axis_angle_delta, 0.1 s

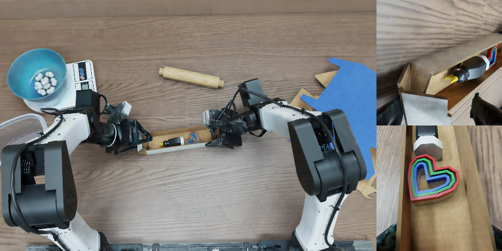R 330 -34 18, -5 75 -66, 100 5 -2, 57. L 309 156 43, 7 -69 -72, 8 -72 69, 52. Camera 26 22 900, 36 0 -93, -2 -100 -1

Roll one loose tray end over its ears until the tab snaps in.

right rotation: -0.10 0.70 -0.70 0.1; gripper: 5.4
left position: -0.4 -1.2 0.4; rotation: -0.99 0.14 -0.03 4.1; gripper: 5.2
